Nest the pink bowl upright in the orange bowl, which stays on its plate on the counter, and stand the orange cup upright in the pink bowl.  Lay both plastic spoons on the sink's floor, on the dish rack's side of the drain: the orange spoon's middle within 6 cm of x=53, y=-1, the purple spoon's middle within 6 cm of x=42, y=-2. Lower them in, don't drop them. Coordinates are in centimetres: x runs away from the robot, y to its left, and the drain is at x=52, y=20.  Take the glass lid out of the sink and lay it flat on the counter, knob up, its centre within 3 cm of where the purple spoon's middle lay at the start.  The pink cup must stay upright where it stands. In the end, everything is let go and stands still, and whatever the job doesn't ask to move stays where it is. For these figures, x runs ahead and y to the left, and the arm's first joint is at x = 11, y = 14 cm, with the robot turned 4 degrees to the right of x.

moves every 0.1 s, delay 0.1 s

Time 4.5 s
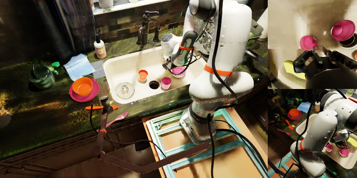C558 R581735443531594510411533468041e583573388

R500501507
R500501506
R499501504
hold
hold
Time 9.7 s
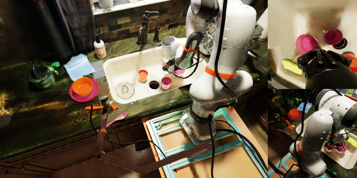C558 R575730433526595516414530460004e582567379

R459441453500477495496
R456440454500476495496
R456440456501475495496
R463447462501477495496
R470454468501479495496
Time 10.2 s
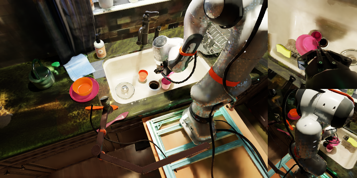C558 R554714418520595522428530437004e582556359

R475460473501481495496
R485469481501486495496
R484472483501486495496
R481473483500486496496
R475472481500485496496
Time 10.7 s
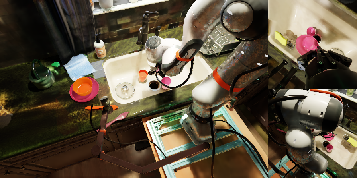C558 R540703409516595527442532425004e585552343

R480475484500487496496
R479474485501487496496
R476474485501486496496
R471473485500485495496
R476476488500487495496
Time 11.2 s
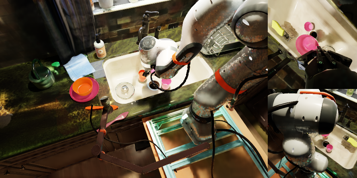C558 R529696403511595530455532417004e587551336

R473476489500487496496
R471476489500486496496
R467474487500484496496
R473477489500486496496
R471477489500486496496
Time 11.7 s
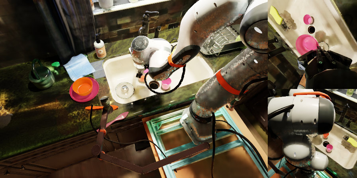C558 R516690397506594532469533411004e587551333

R469478488500485495496
R465477487500484495496
R471480488500487495496
R468482488500486496496
R466484487499485496496
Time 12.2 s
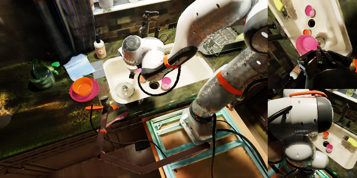C558 R503683392501594535484535408004e587551332

R461484485499484495496
R467487488498487495496
R465489487498486495496
R462490487498485495496
R458489485499484495496
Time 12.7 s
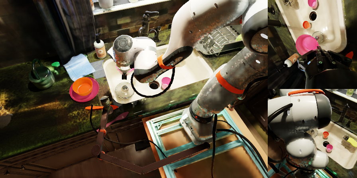C558 R490679388495593536500536407004e585551333

R465491487499486495496
R463492487499487495496
R461493488499486495496
R456492487499486495496
R463493489499488495496
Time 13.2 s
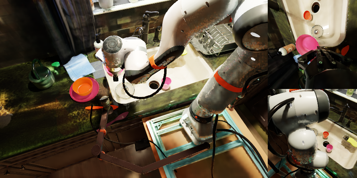C558 R476676382490593534515536408004e579552336

R462495489499488495496
R460496489500487495496
R455496488500485495496
R462496490500487495496
R460497490500487495496
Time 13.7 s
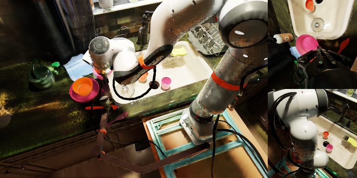C558 R461674377486594532528535411004e571554340

R458498491501486495496
R453498489501485496496
R460498491501488496496
R461500491500488496496
R464500492500489495496
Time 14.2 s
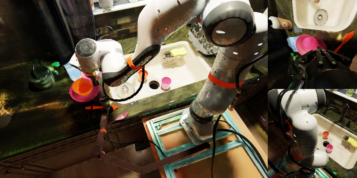C558 R447674373482594530540535415004e563558344

R466499493501489495496
R469499493501490496496
R473498494501491496496
R482498496500493496496
R485497498501494496496
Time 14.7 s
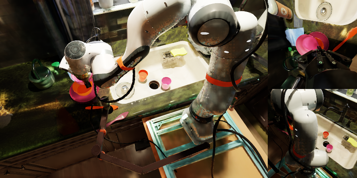C558 R436675370480594529548535419004e556562348

R487496498501494496496
R488496497501494496496
R488496497501494496496
R489496497501494496496
R489497497501494497496
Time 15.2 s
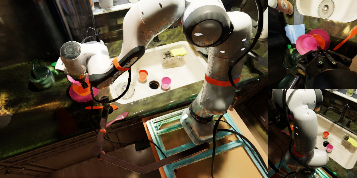C558 R432675369479594528551535422004e553564349

R491497498500495497496
R494496498500496497496
R496496499500497497496
R497495499501497497496
R498495499501497496496
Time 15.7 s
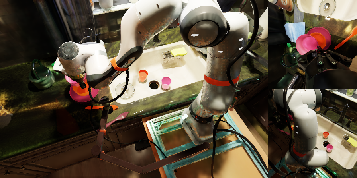C558 R430676368478594527553535423004e551565350

R499495499501497496496
R499496499500498497496
R499498499
hold
hold
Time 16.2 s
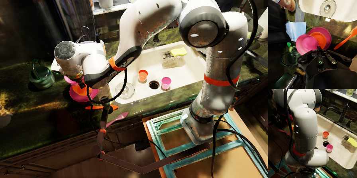C558 R429674368480594528556535424004e551565350

hold
hold
hold
hold
hold
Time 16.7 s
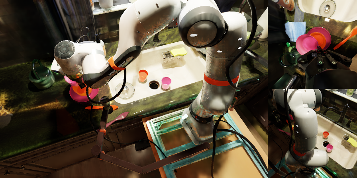C558 R429675368481594527556533424004e550565350

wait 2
R508503495
R516507489
R518517487
R519523488
R515521492
R510520496502501503496
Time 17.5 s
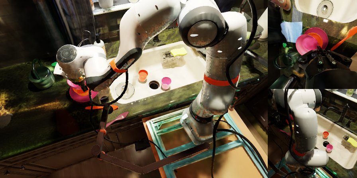C558 R433680365483595526557531424004e550565350

R505518499502501504496
R502517501502501504496
R500515501501501504496
R500513501501501504496
R499512500502501504496
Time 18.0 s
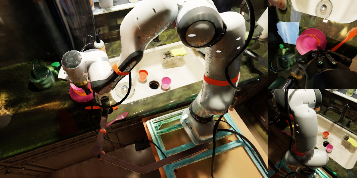C558 R435685364483595526558531424004e549566351

R500512500502501503496
R500513499502502503496
R499512499501502503496
R499509500501501504496
R498506500502501504496
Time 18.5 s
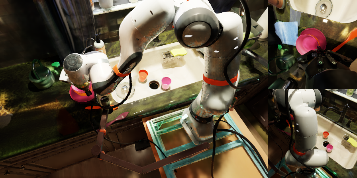C558 R435689364483595526558531424004e548567351

R498504501502501504496
R499503500502501504496
R499502499502501504496
R499502499502501503496
R501502499
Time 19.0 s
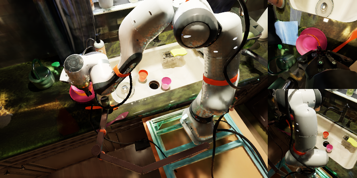C558 R434689364482595527557532425004e548568351

hold
hold
R501499501
R501498501
R501498501
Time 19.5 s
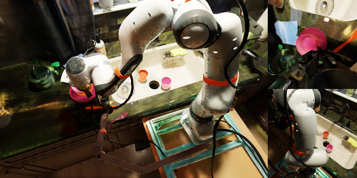C558 R434690364481594528556534424004e547568351

R501498500
R501498500
R501498500
R501498500
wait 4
R501501500499500500521
